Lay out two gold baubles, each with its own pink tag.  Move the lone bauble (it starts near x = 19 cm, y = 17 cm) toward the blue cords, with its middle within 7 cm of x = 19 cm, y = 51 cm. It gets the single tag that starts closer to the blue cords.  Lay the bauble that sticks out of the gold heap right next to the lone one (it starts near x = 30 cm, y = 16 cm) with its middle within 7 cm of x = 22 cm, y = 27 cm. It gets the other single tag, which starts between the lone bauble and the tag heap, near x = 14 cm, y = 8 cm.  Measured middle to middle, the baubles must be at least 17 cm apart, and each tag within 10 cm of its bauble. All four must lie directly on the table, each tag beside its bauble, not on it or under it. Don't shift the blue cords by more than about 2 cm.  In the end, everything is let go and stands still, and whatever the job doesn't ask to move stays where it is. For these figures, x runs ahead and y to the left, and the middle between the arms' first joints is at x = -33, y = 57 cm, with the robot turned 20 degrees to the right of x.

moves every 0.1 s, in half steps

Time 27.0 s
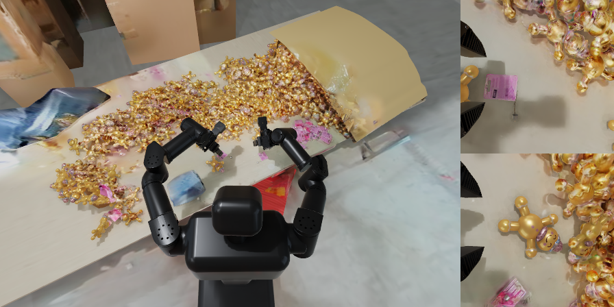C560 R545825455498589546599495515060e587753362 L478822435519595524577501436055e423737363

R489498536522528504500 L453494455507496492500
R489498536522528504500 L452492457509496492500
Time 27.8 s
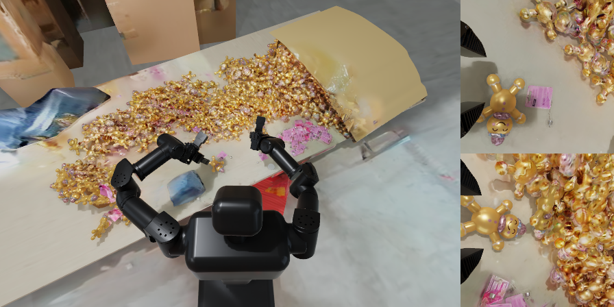C560 R542824469515573567598500479065e579763359 L460819422525591534580500440055e396740344

R494500519510514501505 L464498475505496497500
R500502513506510500500 L480498482
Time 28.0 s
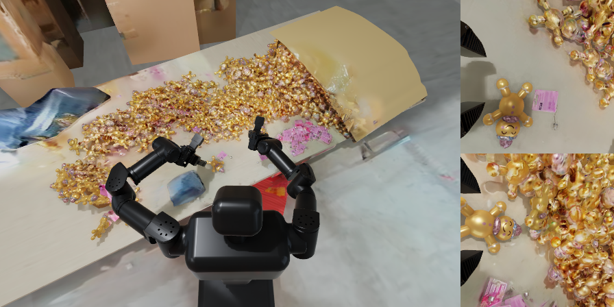C560 R542824471518571569597501474068e576764359 L457818419526590535581500441055e393740340

R501502504 L485498487
L485496487502500499500
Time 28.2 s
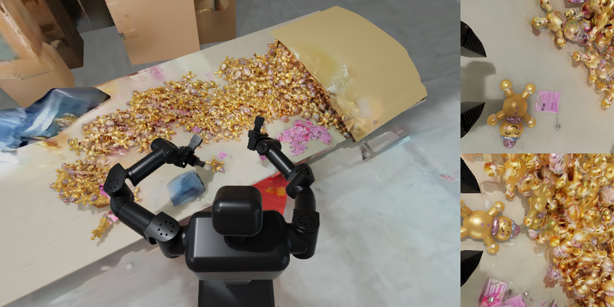C560 R542824471518570569596501473068e575764359 L456818418526590536581500441055e391740339

L485498487e482506476
L487498488502500499500
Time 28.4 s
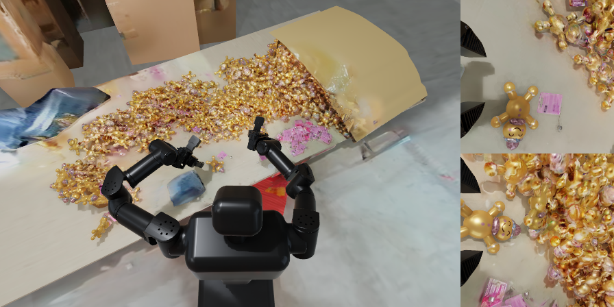C560 R542824471518570569596501473068e575764359 L454818417526589537581500442055e390740337

L489498488
L487500488501498498500
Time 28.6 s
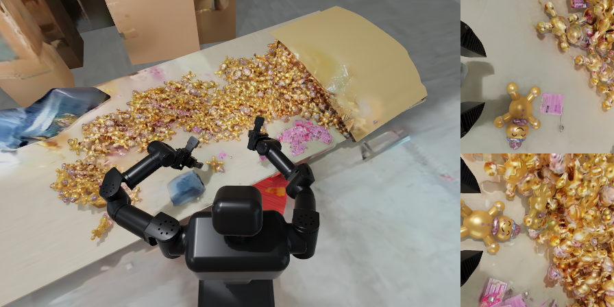C560 R542824471518570569596501473068e575764359 L453818416527589538581500442055e388740335

L491498489
Re505490506 L492500491
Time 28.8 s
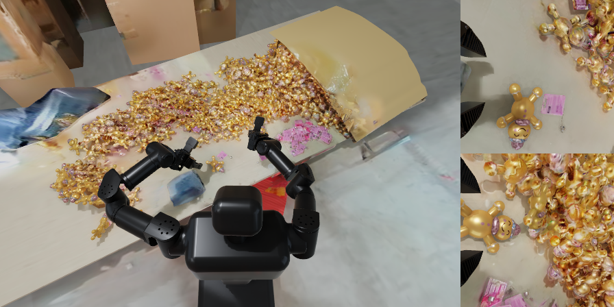C560 R542824471518570569596501473068e575764359 L452818416527589538582500442055e388740334

Re505490506 L497498495
R503496503
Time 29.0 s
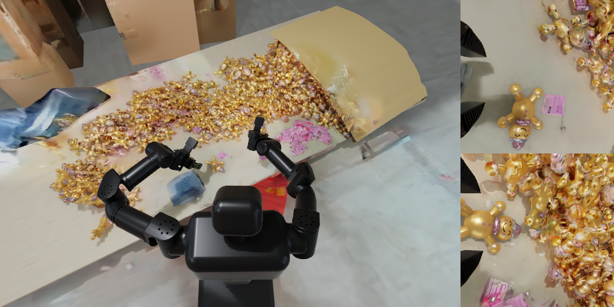C560 R542824471519570569596501473068e576763360 L452817415527589538582500442055e387740333

hold
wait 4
R502508509
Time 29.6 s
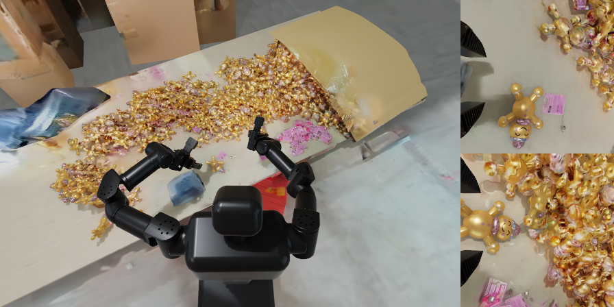C560 R542824471518570569596501473068e575763360 L452817415527589538582500442055e387740333

R506516516
R506526521
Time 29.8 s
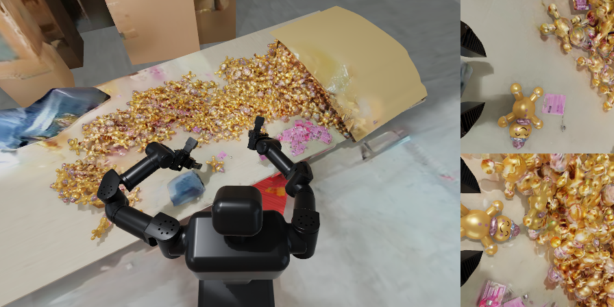C560 R542826473518570569596501473068e573762361 L452817415527589538582500442055e387740333

R508534523
R506538516
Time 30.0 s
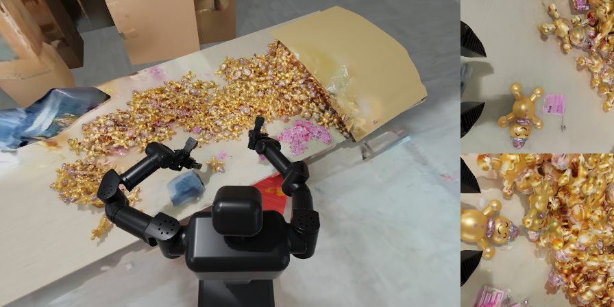C560 R543830475518570569596501474068e569762361 L452817415527589538582500442055e387740333

R507536511
R505528506
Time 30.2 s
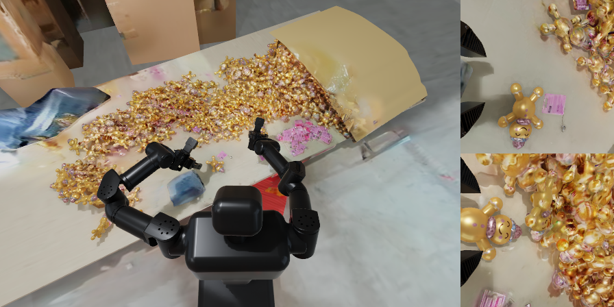C560 R543834476518570569596501473068e565761362 L452817415527589538582500442055e387740333

R505520504
R501508502500502500463
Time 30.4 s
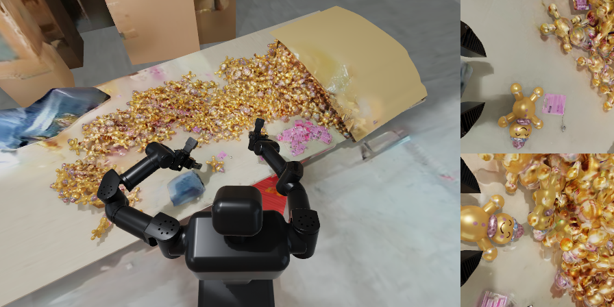C560 R544836477519570569596501473065e563761362 L452817415527589538582500442055e387740333

R499502502500500500463
R499498502500500500470
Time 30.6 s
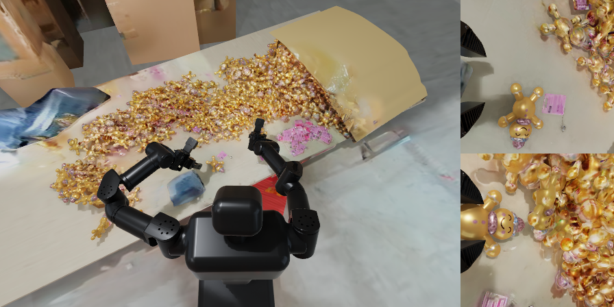C560 R544836477519570569596501473043e563761362 L452817415527589538582500442055e387740333

R500500500500500500488
R498500499500500500491
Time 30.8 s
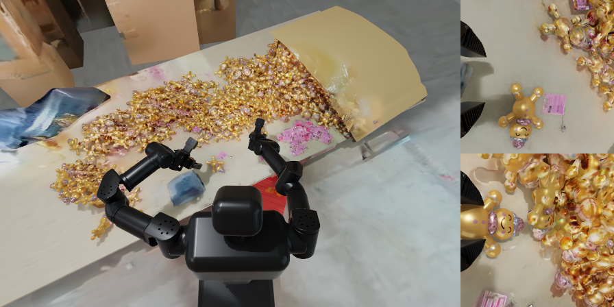C560 R544836477519570569596501473041e563761362 L452817415527589538582500442055e387740333

R498500499500500500491
R498500499500500500491
R497490497
R495480494
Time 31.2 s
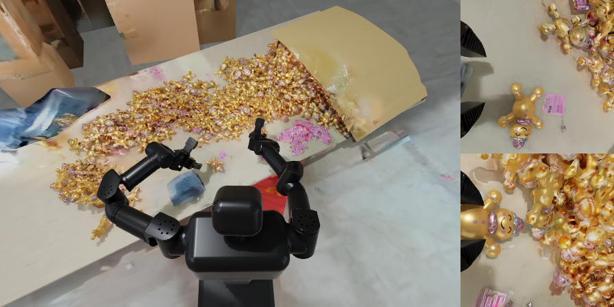C560 R544834477519570569596501472041e564761362 L452817415527589538582500442055e387740333

R493472489
R491468487
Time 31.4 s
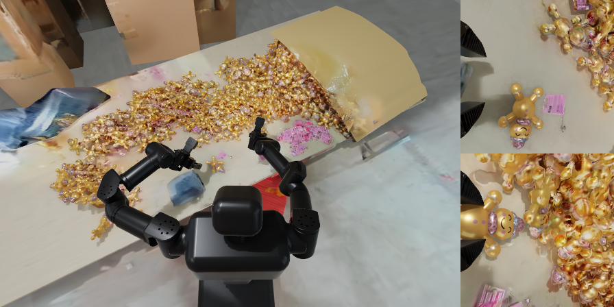C560 R544831475520570568596500472041e568762361 L452817415527589538582500442055e387740333

R489462486
R488458484
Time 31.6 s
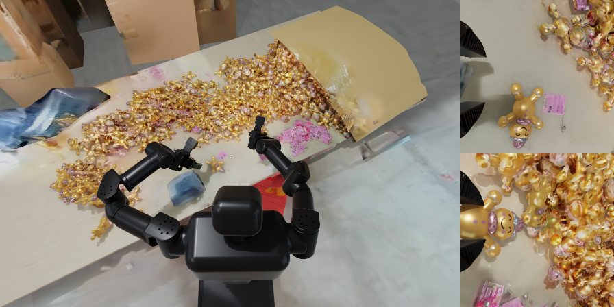C560 R544827474520570568596501472041e571762361 L452817415527589538582500442055e387740333

R490474491
R493492496
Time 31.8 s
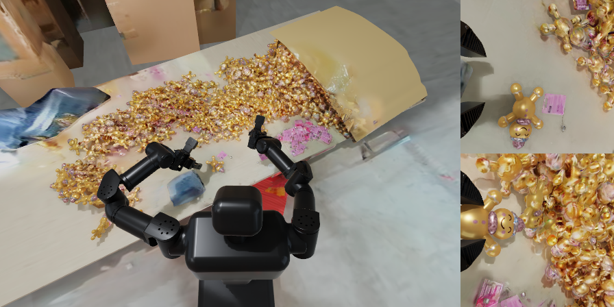C560 R543824473519570569596501472041e573762361 L452817415527589538582500442055e387740333

R497502497
hold
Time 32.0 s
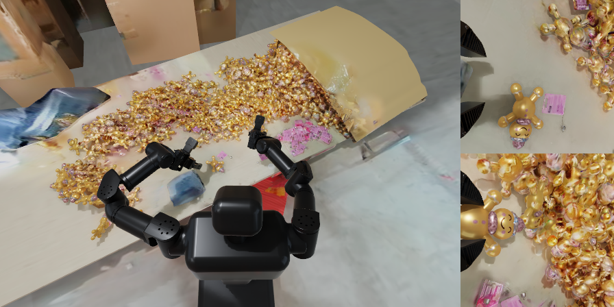C560 R543824473519570569596501472041e574762361 L452817415527589538582500442055e387740333

hold
R492502485498494499490
R486502471498490499490
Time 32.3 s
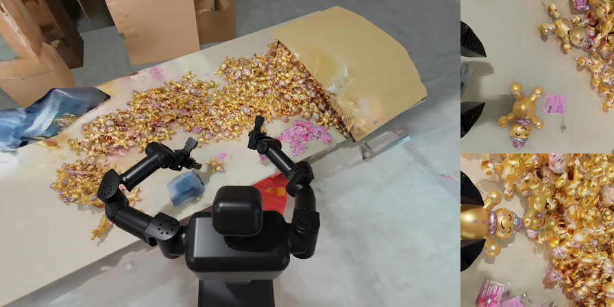C560 R542825472518570569597501475041e576763360 L452817415527589538582500442055e387740333

R480502456500486500490
R472502446500484500490
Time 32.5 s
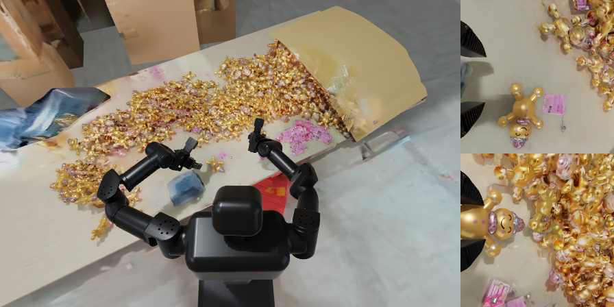C560 R540824467515570570598500479041e580765358 L452817415527589538582500442055e387740333

R468502440500482500490
R465502437499480502490
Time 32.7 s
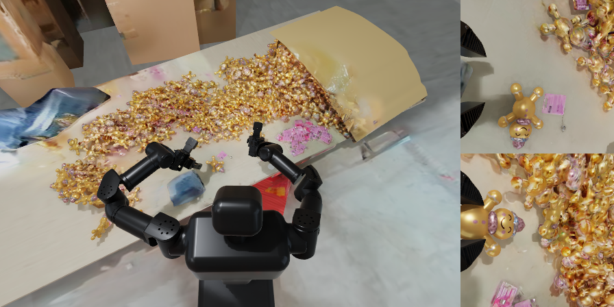C560 R537824461510570570599501485041e585766355 L452817415527589538582500442055e387740333

R467504436499480502490
R469502436500480500490
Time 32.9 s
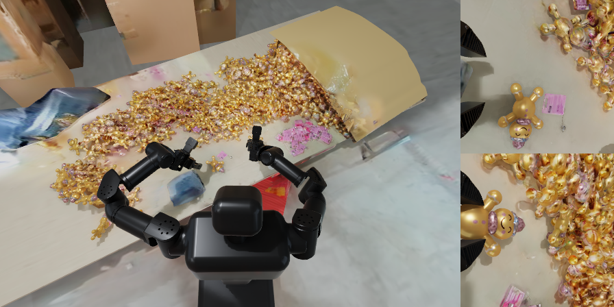C560 R535825455505570571600501492041e590768352 L452817415527589538582500442055e387740333

R468506438500480500490
R471510443500482500490
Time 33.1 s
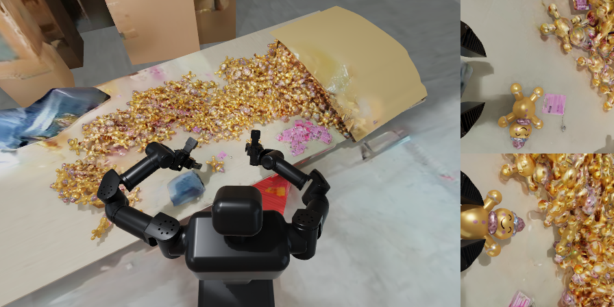C560 R532825449500570571600501499041e593769350 L452817415527589538582500442055e387740333

R482510463500488500490
R486518477500492500490
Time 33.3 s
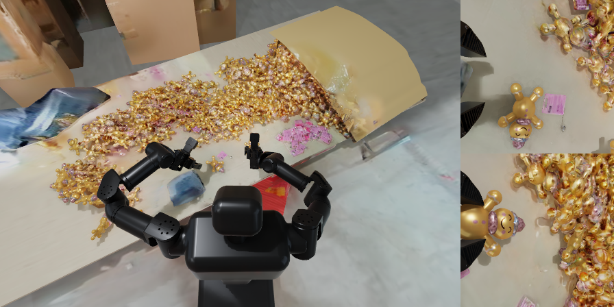C560 R530826446497570571600501502041e595769349 L452817415527589538582500442055e387740333

R491524483
R491530483500496500490
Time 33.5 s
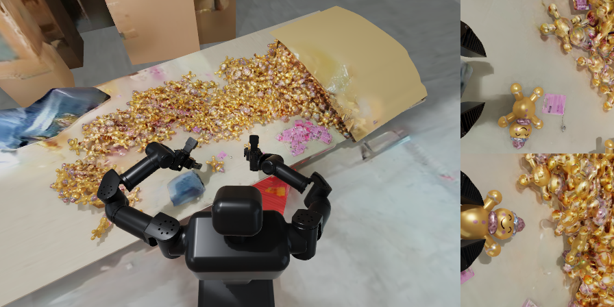C560 R529829444497570571600501504041e595770348 L452817415527589538582500442055e387740333

R493520488
R498516493500498500490
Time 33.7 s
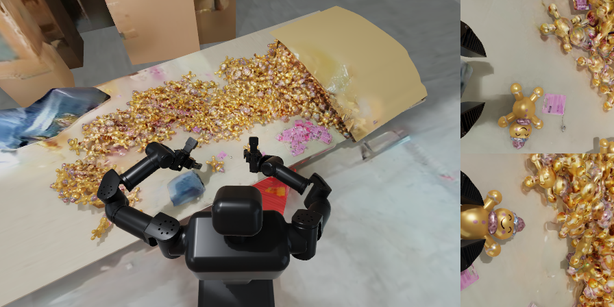C560 R529831443496570571600501505041e595771347 L452817415527589538582500442055e387740333

R499516498
R501518498
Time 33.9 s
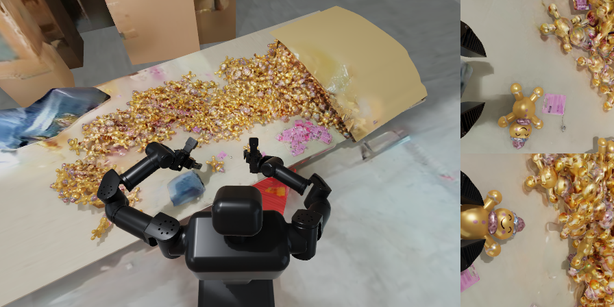C560 R529832443496570571600501505041e595771347 L452817415527589538582500442055e387740333

R501518498
R498516499
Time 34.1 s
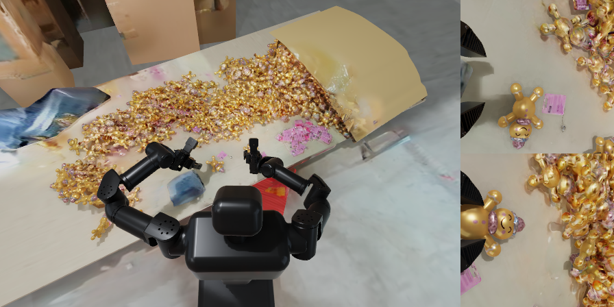C560 R529834443496570571600501505041e595772347 L452817415527589538582500442055e387740333

R498518499
R499512498
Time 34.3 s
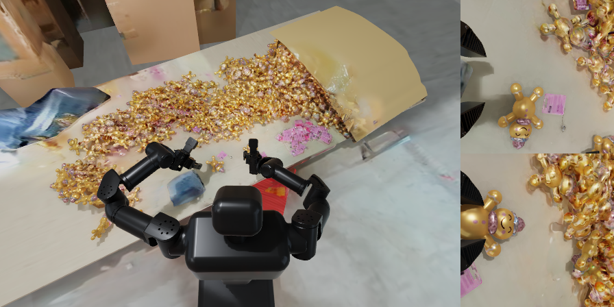C560 R529835443496570571600501505041e594772347 L452817415527589538582500442055e387740333

R501506498
hold
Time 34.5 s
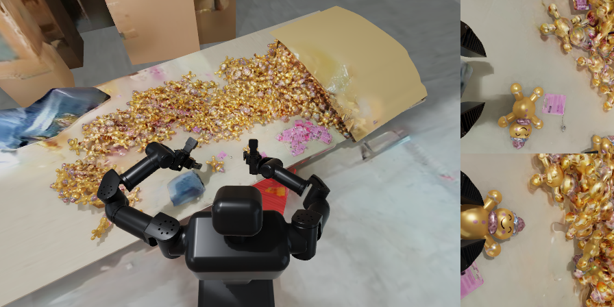C560 R529835443496570571600501505041e594772346 L452817415527589538582500442055e387740333

hold
hold
R500500500500498500524
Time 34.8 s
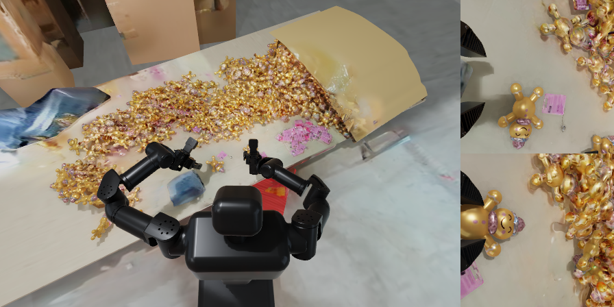C560 R528835443495570571600501505043e594772346 L452817415527589538582500442055e387740333

R500500500500498500524
R502498501501500498519
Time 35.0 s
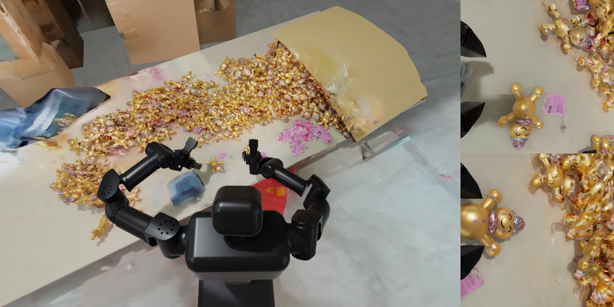C560 R529835443495570571600501505060e594772346 L452817415527589538582500442055e387740333

R500494500501500498508
R499480498
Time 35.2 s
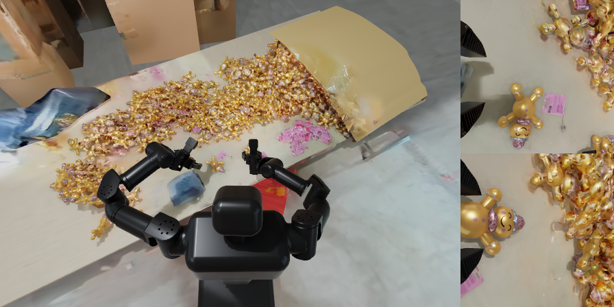C560 R529835443496570571600500505064e594772346 L452817415527589538582500442055e387740333

R498468493
R501452490
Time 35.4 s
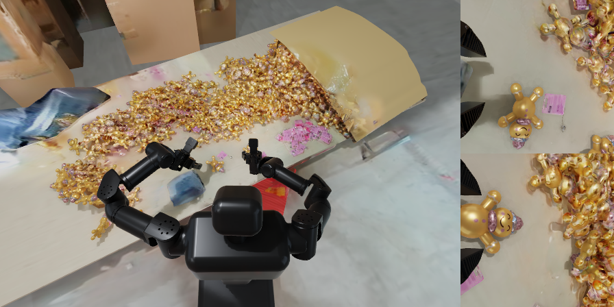C560 R529832442496570571600500505064e596771346 L452817415527589538582500442055e387740333

R502442486
R507442475504498501500
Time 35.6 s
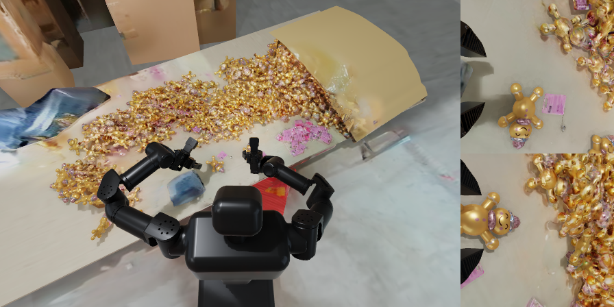C560 R530826440496570571600500505064e599770346 L452817415527589538582500442055e387740333

R515450465508496502500
R521466452508494502500
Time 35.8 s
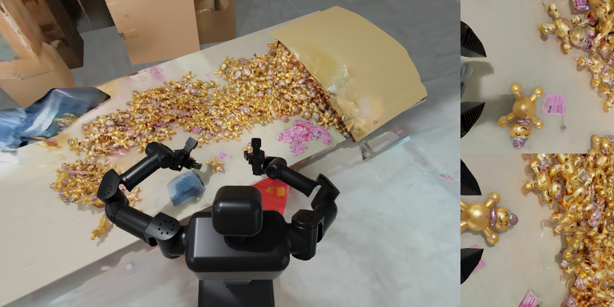C560 R532822436495568573600501507064e603769343 L452817415527589538582500442055e387740333

R524476449508494500500
R514486467504496501500
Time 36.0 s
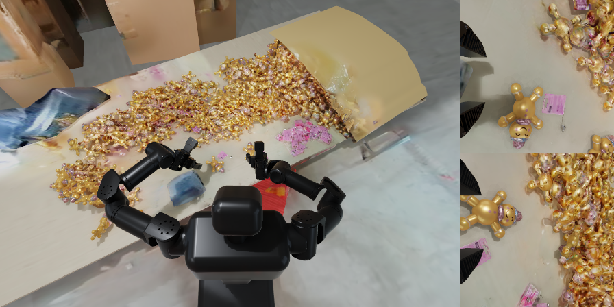C560 R534820432493566575600500509064e608768340 L452817415527589538582500442055e387740333

R511488472504496501500e523504471
R513484470506496502500e526504468
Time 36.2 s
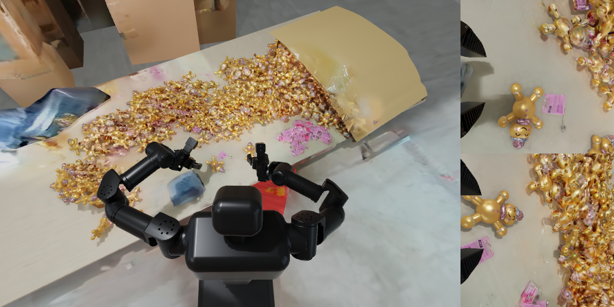C560 R536818429492565576600501510064e610768337 L452817415527589538582500442055e387740333

R514488467504498501500
R509490478
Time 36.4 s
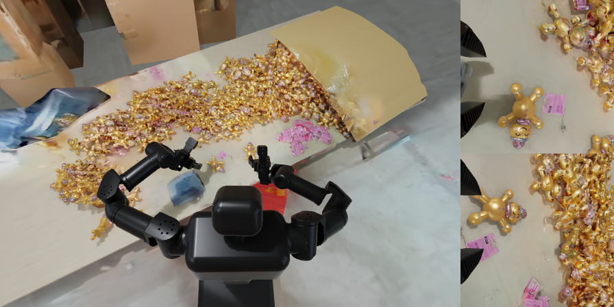C560 R537817426492564576599501510064e613768334 L452817415527589538582500442055e387740333

R507492483504498501500
R508492486
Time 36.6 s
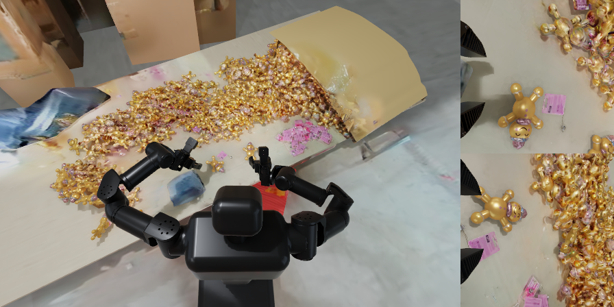C560 R538817425491563577599501511064e615768333 L452817415527589538582500442055e387740333

R507494483502498501500
R504492487
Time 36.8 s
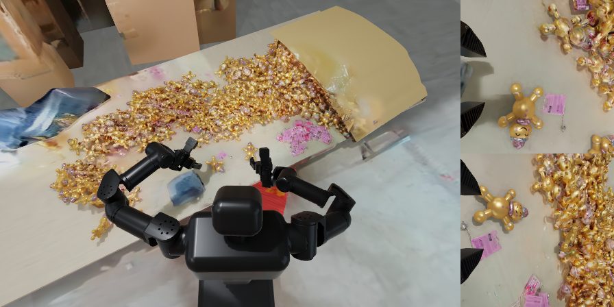C560 R539816423491563577599501511064e616767332 L452817415527589538582500442055e387740333

R506492487502498499500
R506492487
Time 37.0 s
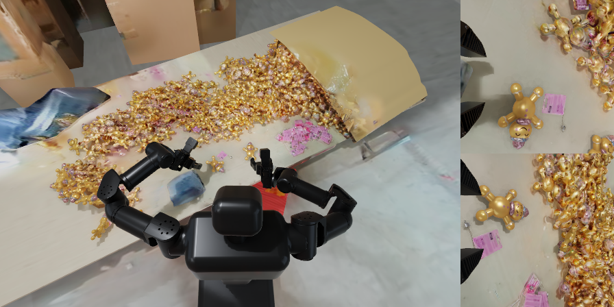C560 R539815422490562578599500512064e617766331 L452817415527589538582500442055e387740333

R506494487504498501500
R502496492
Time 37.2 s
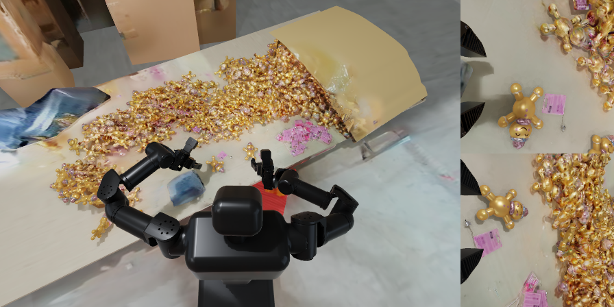C560 R540815421490561579599501512064e618766330 L452817415527589538582500442055e387740333

R499500496
hold
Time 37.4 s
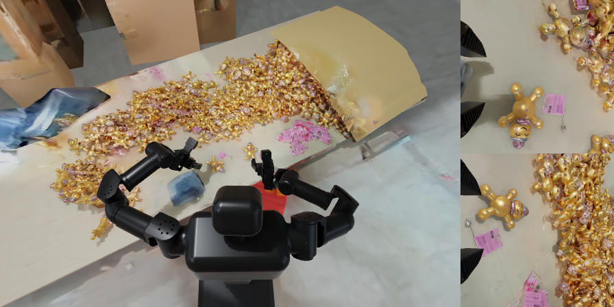C560 R540815421490561579599501512064e618766329 L452817415527589538582500442055e387740333

hold
hold
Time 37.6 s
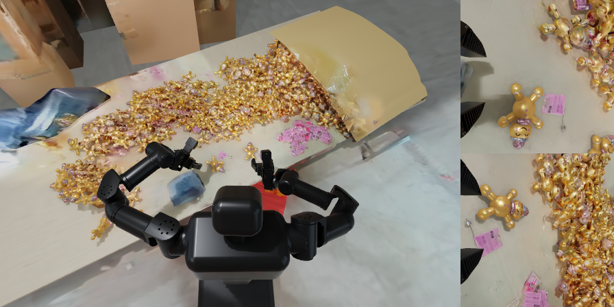C560 R540815421490561579599501512064e618766329 L452817415527589538582500442055e387740333

hold
hold
